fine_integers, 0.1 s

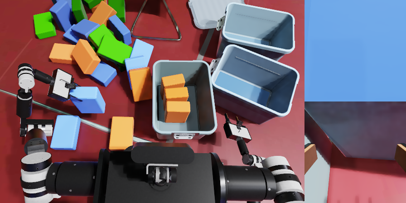R 404 -456 196, 93 3 -36, -10 -93 -35, 74. L 438 424 401, 1 -57 -82, -100 -2 1, 64. Camera -44 30 1406, 41 1 -91, 3 -100 0
40399,-45645,19585,-23741,4208,-16217,7400,43787,42436,40051,18970,-18493,5920,6378

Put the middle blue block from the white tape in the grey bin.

40399,-45644,19585,-23741,4208,-16217,7400,43805,38955,45079,18803,-18638,5882,3657
